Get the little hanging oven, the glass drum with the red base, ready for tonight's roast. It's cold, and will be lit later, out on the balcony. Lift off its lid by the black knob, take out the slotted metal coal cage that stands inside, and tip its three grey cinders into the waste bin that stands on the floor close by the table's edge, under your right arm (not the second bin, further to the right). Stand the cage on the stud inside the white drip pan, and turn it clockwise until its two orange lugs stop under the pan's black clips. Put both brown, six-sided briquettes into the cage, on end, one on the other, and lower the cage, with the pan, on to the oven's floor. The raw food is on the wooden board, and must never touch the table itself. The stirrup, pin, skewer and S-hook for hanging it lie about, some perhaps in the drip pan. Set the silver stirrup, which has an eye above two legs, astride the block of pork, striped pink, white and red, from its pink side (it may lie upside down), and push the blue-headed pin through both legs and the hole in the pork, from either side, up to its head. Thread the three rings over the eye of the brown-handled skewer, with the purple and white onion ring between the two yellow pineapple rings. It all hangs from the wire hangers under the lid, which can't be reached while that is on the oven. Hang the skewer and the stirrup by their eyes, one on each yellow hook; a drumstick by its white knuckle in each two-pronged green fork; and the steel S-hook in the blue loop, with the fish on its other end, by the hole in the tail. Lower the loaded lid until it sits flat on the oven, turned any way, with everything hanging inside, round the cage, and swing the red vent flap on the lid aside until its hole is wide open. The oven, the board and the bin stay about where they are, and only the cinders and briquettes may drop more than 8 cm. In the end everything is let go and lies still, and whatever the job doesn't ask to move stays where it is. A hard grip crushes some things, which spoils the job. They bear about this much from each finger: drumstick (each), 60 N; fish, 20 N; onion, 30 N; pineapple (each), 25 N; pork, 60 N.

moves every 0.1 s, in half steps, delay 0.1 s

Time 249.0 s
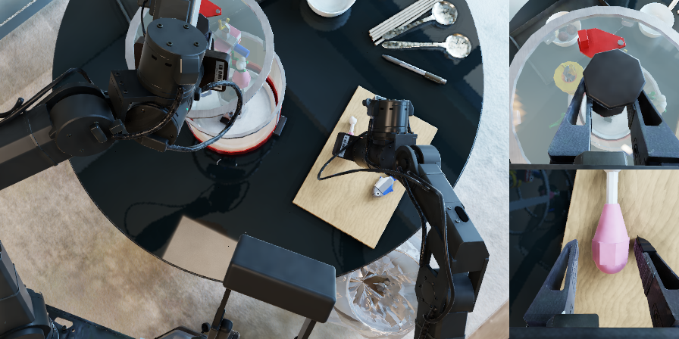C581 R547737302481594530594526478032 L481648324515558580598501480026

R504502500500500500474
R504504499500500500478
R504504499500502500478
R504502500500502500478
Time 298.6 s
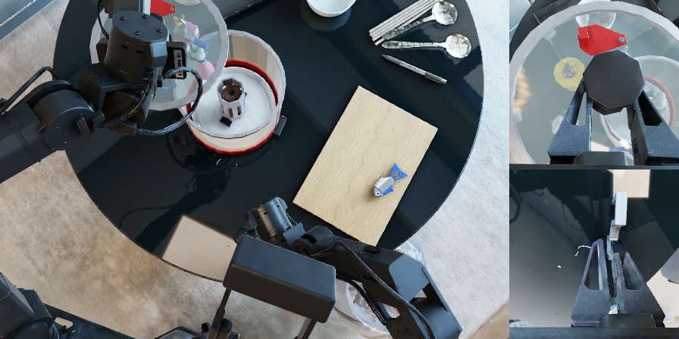C581 R505740247482598500510501401006 L463660330504562579600501495026

R501504497
R501504497
R501504497
R501504497
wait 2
R501504497
R502504499
R502504499
R502504499
R502504499
R500472500
R498442501501500497495
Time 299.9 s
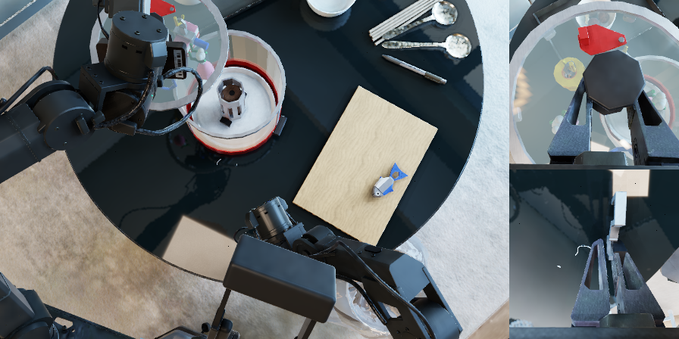C581 R505740246482598498510500401006 L463660330504562579600501495026

R490422512511492494495
R478412532523484492495
R471432536527478488495
R470452535526476484495
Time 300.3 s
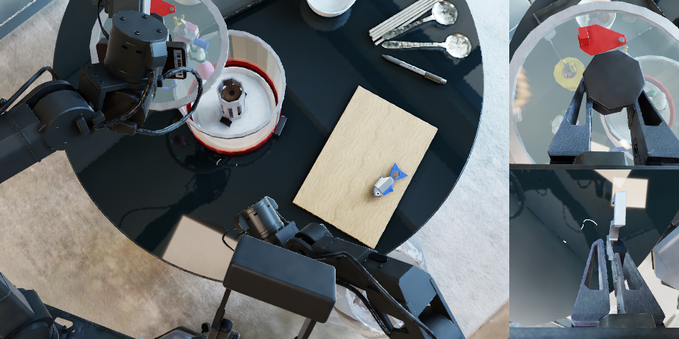C581 R503729249490599506520508402006 L463660330504562579600501495026

R471458536528476483495
R470462535526476484495
R468460535526476484495
R469460537528478483495
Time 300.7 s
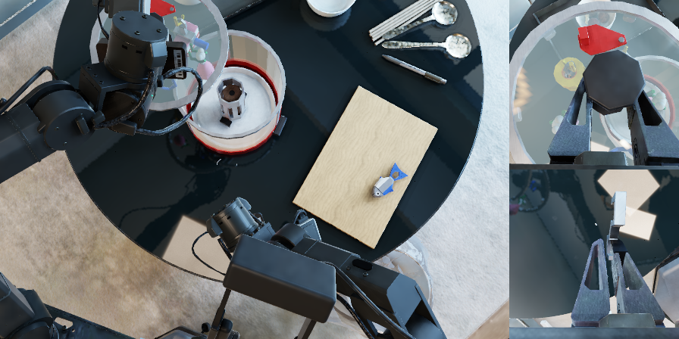C581 R499723256501598522538520410006 L463660330504562579600501495026

R468460535528478483495
R470460535529476485495
R468458535529476485495
R470458535527478486495
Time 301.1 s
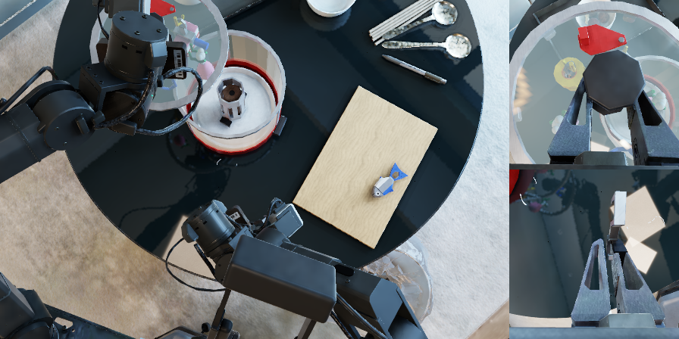C581 R494717264509590542558530424006 L463660330504562579600501495026

R469460533526478484495
R472460534528478483495
R472458534529478485495
R471458532527480486495
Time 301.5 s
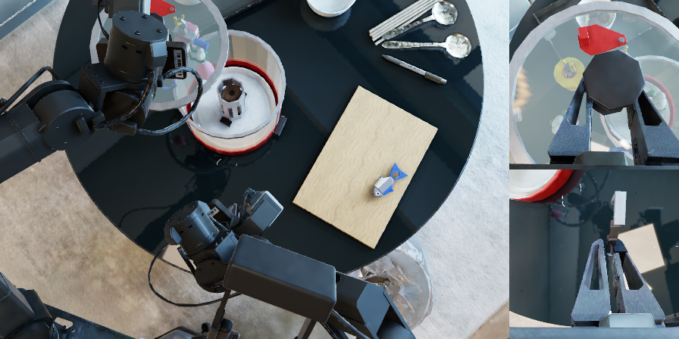C581 R489712270511581557572533439006 L463660330504562579600501495026

R473458531527480486495
R473460531527478486495
R474462529527480486495
R474460529527480486495
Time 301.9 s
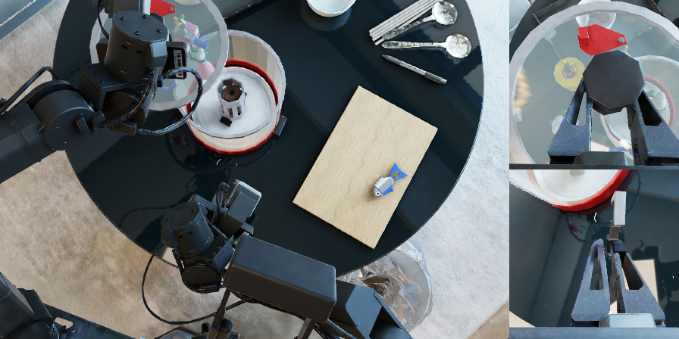C581 R485706277510568572585531458006 L463660330504562579600501495026

R472458527527480486495
R472460527527478488495
R475464531527478488495
R478466534527480486495
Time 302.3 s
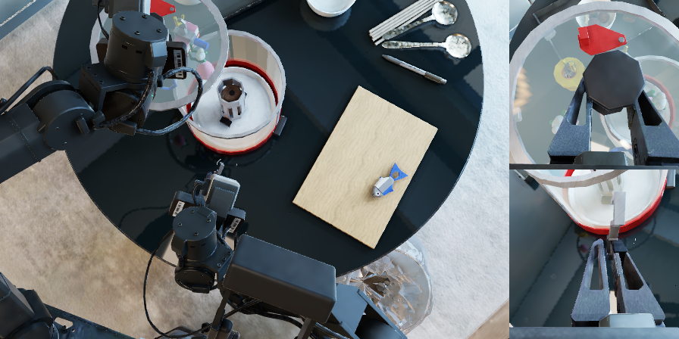C581 R480699284505553585594525479006 L463660330504562579600501495026

R478464534527482486495
R478462534527482486495
R476460532527480486495
R476460534527478486495
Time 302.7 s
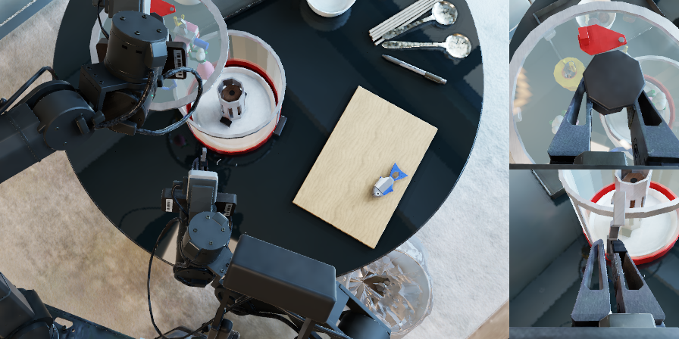C581 R475695290497537593599513498006 L463660330504562579600501495026

R479458535527478488495
R479458535526480488495
R480458537521484488495
R479458542519486489495
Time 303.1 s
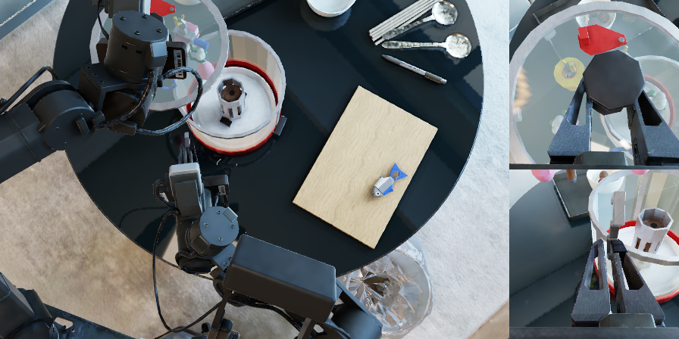C581 R470689296485522596599501515006 L463660330504562579600501495026

R489464534513492495495
R496474525
R497478516
R497478514
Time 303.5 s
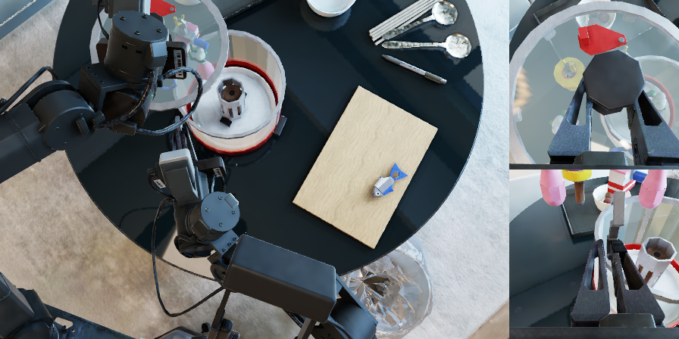C581 R468686302482518597598496519006 L463660330504562579600501495026

R497478516
R497478516
R499480509
R500482504
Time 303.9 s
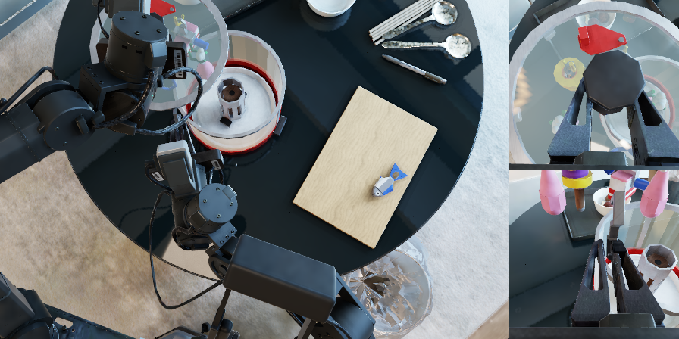C581 R468685304482518597598496518006 L463660330504562579600501495026

R501484502
R500484500
R500486500
R500486500
R500488500
R500492500
R500494500
R500494500
R500494500
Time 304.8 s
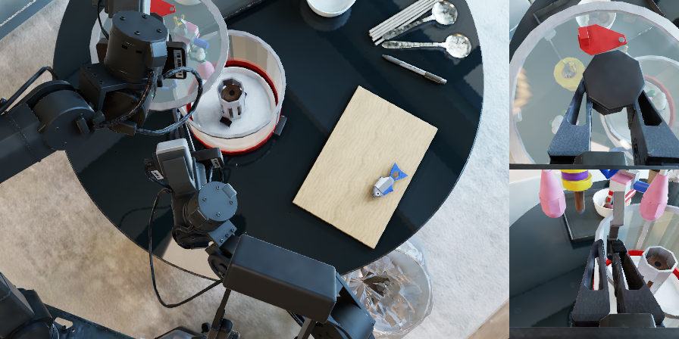C581 R468684304482518597598496518006 L463660330504562579600501495026

hold
hold
hold
hold
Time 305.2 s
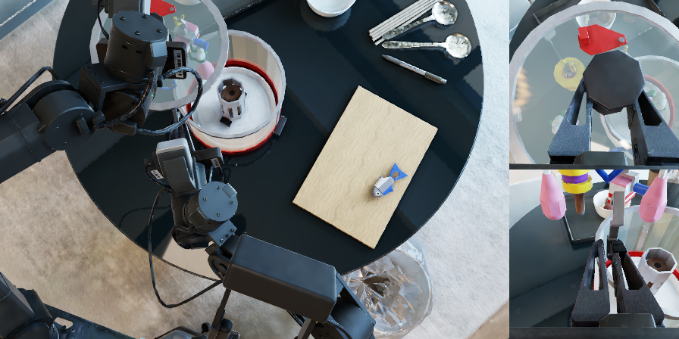C581 R468684304482518597598497519006 L463660330504562579600501495026

R494494507499500503495
R487486511497502503495
R488486513
R490492512
R493504509497500499495
